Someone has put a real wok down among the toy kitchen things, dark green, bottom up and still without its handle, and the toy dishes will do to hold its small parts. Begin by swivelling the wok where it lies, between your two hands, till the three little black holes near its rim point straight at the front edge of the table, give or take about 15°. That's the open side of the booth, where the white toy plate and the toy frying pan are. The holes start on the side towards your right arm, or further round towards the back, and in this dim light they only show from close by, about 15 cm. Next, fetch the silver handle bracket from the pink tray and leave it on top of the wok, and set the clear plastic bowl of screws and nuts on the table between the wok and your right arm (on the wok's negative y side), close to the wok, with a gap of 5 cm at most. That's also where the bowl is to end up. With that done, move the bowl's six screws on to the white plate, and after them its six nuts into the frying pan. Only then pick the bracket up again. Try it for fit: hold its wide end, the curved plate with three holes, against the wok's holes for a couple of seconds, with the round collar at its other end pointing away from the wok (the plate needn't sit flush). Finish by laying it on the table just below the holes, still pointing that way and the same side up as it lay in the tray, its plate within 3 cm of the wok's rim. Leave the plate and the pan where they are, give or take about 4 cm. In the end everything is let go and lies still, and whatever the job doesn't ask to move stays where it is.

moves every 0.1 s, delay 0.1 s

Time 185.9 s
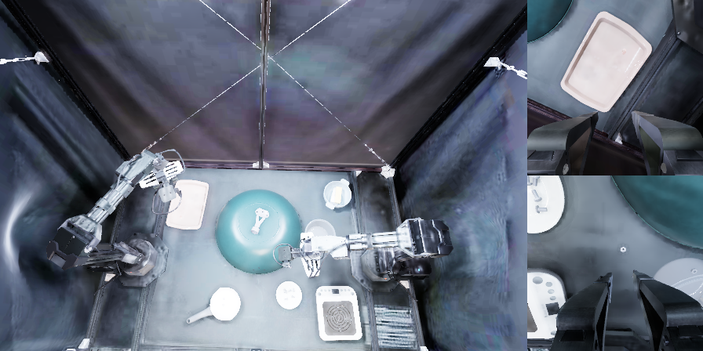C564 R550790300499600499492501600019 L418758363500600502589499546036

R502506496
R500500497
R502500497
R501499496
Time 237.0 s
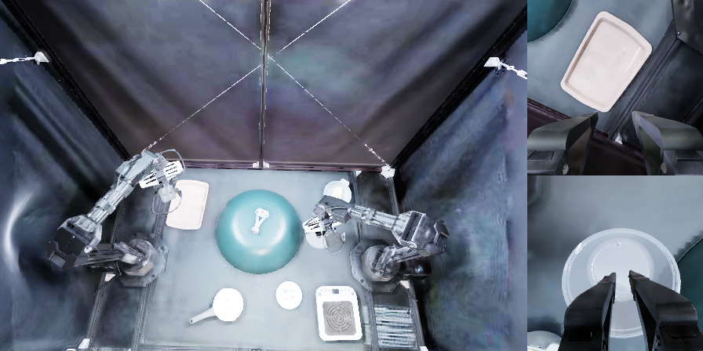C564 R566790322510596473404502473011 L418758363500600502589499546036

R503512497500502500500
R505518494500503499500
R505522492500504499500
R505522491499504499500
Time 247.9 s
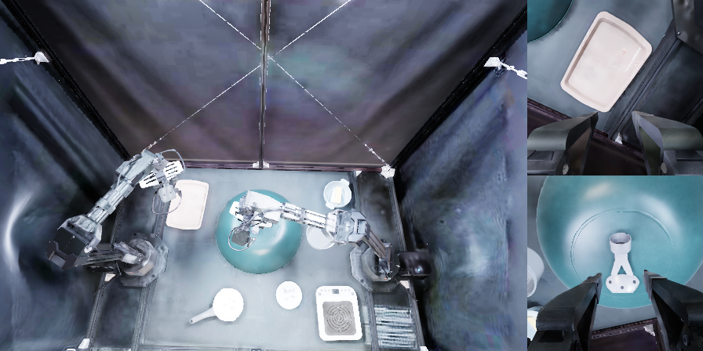C564 R501761328506600498407506536040 L418758363500600502589499546036

R502510505501500505500
R500509502501500505500
R500498502502501505500
R499489503502501505500
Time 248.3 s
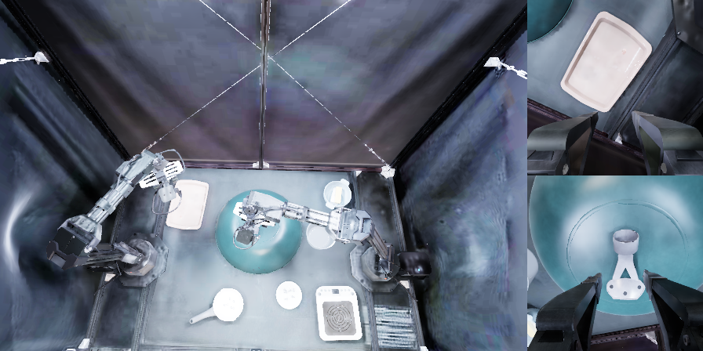C564 R503769330506600498406506535040 L418758363500600502589499546036

R499482503502500505500
R498481503501500506500
R499481503501501506500
R499481503501501505500
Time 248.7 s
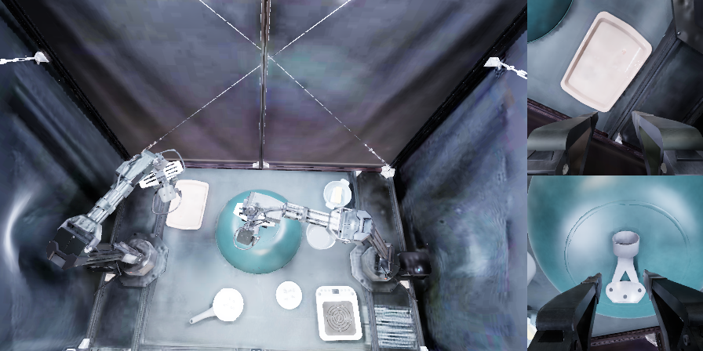C564 R503771330506600498406506534040 L418758363500600502589499546036

R499482502501501505500
R498481503502501505500
R498481503502501505500
R499481503502501505500
R498481504501501505500
R498481503501501505500
R498481504502501505500
R498482503502501505500
R498481503502501506500
R498481503502501505500
R498481503501501505500
R498480503501501505500
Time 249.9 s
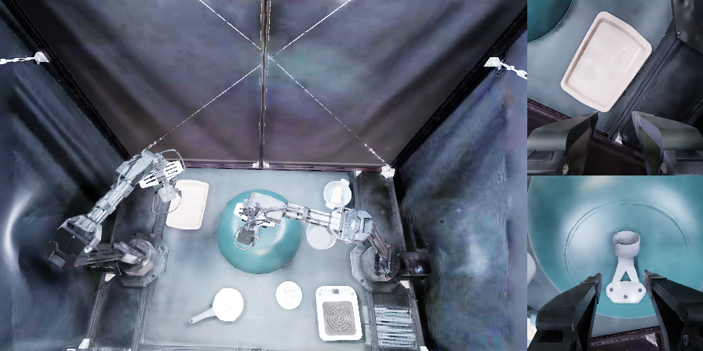C564 R503771330506600498406506534040 L418758363500600502589499546036

R498481503501501505500
R497481503502501506500
R497481503502501506500
R497481503502501506500
R498481503501501505500
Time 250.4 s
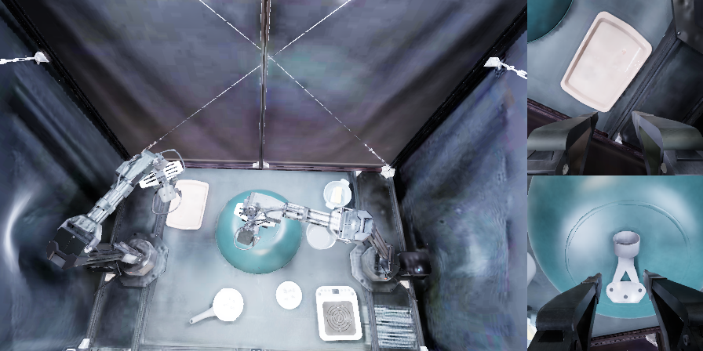C564 R503770330505600498406506534040 L418758363500600502589499546036

R498481503501501505500
R498482503501501505500
R498482502501501505500
R498481504502501505500
R497489506502501505500
R497497509502501505500
R497505508501500505500
R498511507501500504500
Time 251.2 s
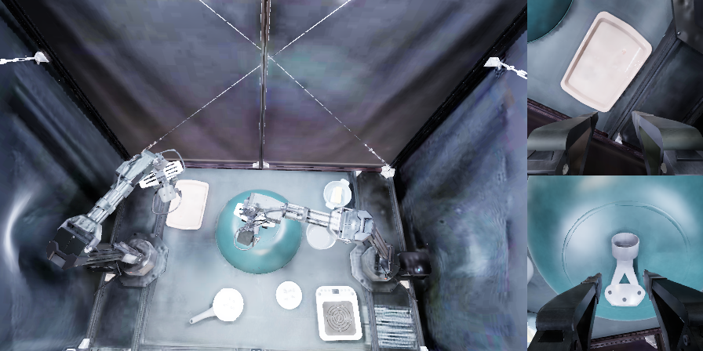C564 R503773330505600498406505534040 L418758363500600502589499546036

R499508508501501504500
R499504507501502504500
R498499507501502504500
R498497506501501504500
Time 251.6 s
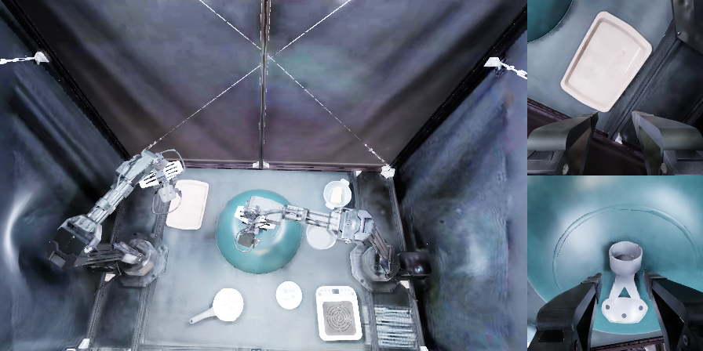C564 R503779330504600498406505534040 L418758363500600502589499546036

R499497507501502503500
R498497506501502504500
R498496506501501503460
R499496507501501503460
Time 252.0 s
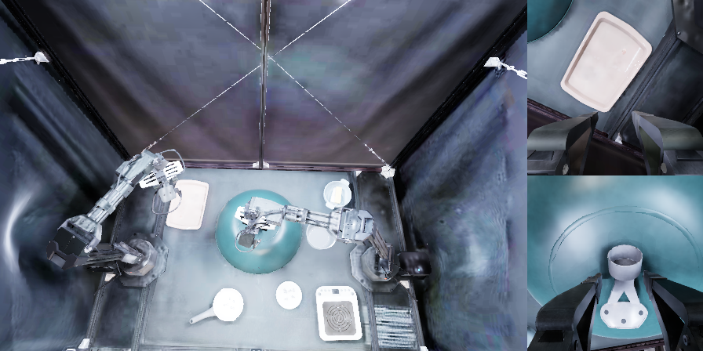C564 R503781330503600499406503534034 L418758363500600502589499546036

R500495506501502502473
R500495506500501501483
R501495506500501501483
R500495506501502502483
R501496506
R500495506
R501495506
R501495505
R500495506
R501495506
R501495506
R501495506
R501495506
R501490505
R500484506
R500472506
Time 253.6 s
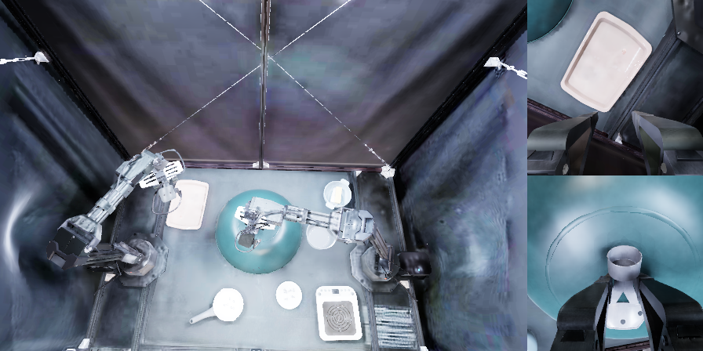C564 R503781330502600499406503533019 L418758363500600502589499546036

R498461506
R495462491502498503490
R492468476503495503490
R491476455504491503490
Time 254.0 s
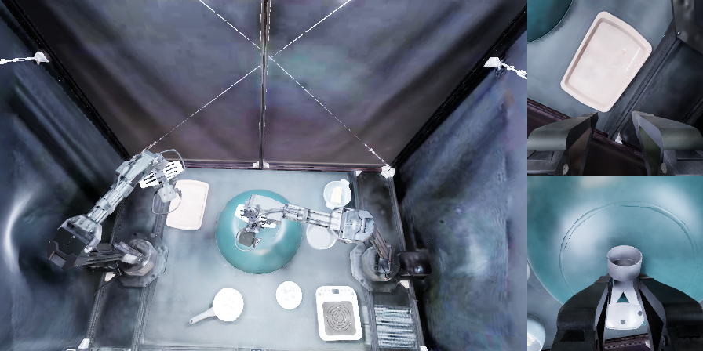C564 R504775329506600499406506532019 L418758363500600502589499546036

R490481441505488504490
R493482435506486504490
R498483436506486504490
R502484438506487505490
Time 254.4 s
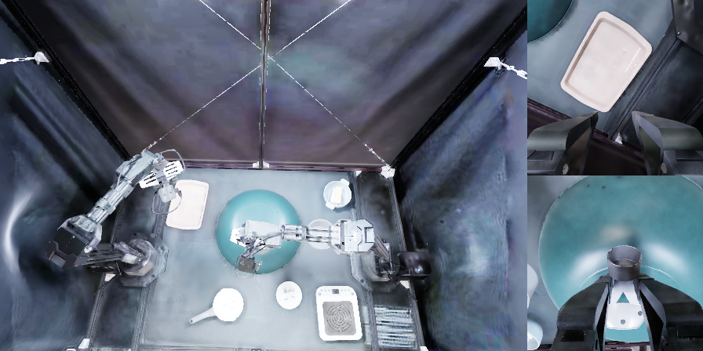C564 R502774309508600505402507517019 L418758363500600502589499546036

R504482440505487506490
R506487443504488506490
R507492446504490506490
R505505452503493505490
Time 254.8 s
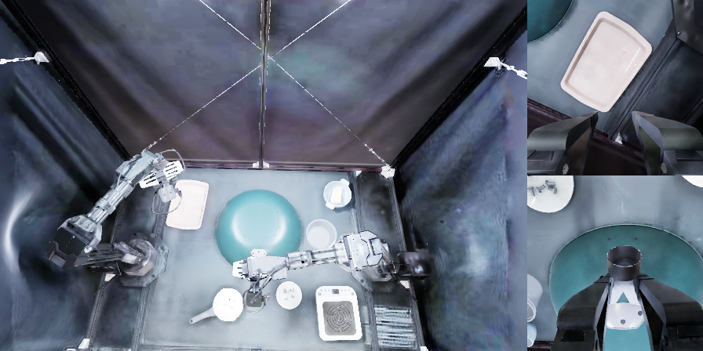C564 R504776287506599512400506501019 L418758363500600502589499546036

R502514457501496505490
R500522467500499505490
R498530475500500504490
R497533489
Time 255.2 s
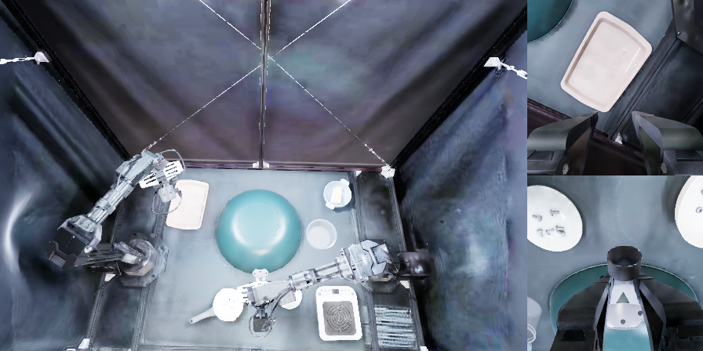C564 R506784272503599514400504496019 L418758363500600502589499546036

R495532499
R495525507
R495518511500501503490
R494507515500502503490
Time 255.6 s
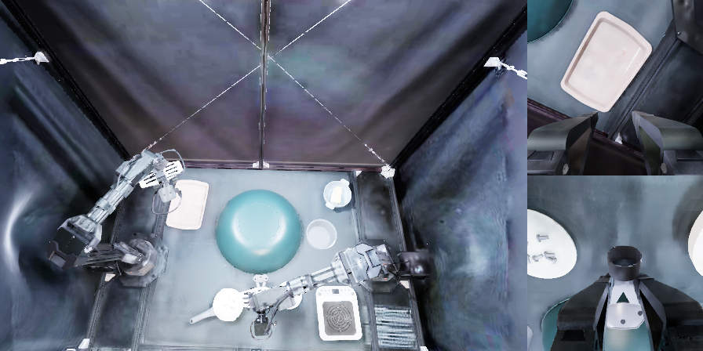C564 R507796270503599514400504495019 L418758363500600502589499546036

R494500516500502502490
R494495517
R494495517
R494494517
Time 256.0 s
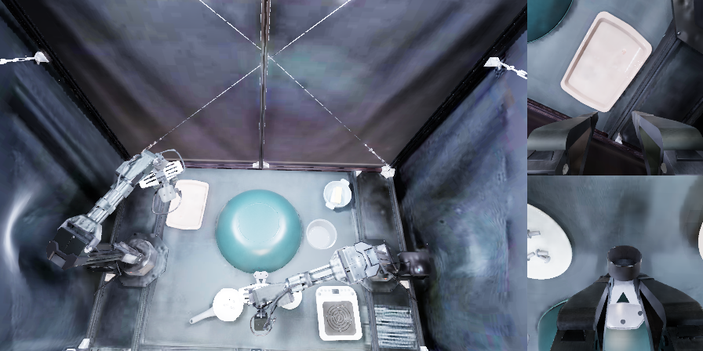C564 R507799274503599514400504495019 L418758363500600502589499546036

R493493518499501503490
R494492513499501503490
R494490508500501504490
R494489504499501504490
